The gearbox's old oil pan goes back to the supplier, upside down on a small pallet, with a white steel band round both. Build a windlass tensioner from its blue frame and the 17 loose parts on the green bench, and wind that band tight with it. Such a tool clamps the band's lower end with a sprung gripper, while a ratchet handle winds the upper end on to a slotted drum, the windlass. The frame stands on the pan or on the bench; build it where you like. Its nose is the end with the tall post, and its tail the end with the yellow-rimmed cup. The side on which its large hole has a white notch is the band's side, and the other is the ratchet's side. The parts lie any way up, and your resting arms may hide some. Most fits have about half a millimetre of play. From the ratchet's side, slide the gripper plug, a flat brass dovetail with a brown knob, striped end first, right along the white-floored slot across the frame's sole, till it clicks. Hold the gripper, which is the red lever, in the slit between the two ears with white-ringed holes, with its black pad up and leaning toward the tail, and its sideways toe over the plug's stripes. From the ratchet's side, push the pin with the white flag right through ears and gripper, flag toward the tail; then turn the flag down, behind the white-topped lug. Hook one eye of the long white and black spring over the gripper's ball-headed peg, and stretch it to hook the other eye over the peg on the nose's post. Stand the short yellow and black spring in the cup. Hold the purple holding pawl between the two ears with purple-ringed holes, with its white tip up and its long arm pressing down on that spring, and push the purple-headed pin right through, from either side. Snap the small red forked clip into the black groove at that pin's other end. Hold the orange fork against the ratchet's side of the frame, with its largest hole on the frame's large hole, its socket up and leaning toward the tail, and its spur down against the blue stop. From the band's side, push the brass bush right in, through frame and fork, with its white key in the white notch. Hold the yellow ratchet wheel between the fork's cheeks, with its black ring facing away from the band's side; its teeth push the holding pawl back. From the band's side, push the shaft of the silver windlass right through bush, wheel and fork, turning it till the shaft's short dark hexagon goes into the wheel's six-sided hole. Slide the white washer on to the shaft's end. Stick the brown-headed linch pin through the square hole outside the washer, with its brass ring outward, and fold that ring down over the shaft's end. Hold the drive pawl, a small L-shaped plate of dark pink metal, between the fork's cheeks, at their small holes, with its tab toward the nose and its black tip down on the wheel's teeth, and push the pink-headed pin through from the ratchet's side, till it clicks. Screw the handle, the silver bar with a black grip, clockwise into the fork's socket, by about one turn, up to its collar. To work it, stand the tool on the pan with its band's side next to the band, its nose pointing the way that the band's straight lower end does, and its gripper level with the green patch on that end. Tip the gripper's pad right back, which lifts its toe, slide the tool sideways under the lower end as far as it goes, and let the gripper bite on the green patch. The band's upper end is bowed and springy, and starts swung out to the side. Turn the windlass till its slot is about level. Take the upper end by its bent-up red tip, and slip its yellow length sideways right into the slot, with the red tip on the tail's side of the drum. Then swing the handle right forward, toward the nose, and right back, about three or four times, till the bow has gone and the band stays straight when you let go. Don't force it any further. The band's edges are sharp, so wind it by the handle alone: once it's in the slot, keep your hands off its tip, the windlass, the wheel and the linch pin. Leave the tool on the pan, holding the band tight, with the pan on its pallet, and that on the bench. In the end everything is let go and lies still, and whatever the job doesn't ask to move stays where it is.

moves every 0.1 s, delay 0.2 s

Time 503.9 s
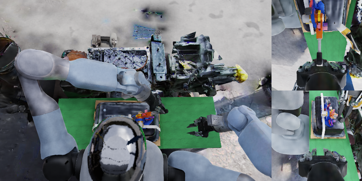C567 R566756306455589504502496600026e602631233 L539751327557580482513513598020e417647335

L507506500
L506505499e506508506
L504503499e502508505
L503501499
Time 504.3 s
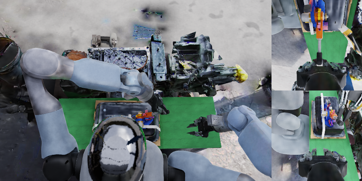C567 R566756306455589504502496600026e602631233 L541753327556581482512514598020e420648336

L502500500
L502500500
L502500500
L502500500
L502500500
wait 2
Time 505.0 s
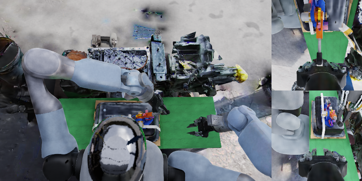C567 R566756306455589504502496600026e602631233 L541754327556581482512514598020e420649337

hold
L500500500
L499501500
L499501500500500501527
L499500500500500501527
L499500500500500500522
L499500500500500500507
hold
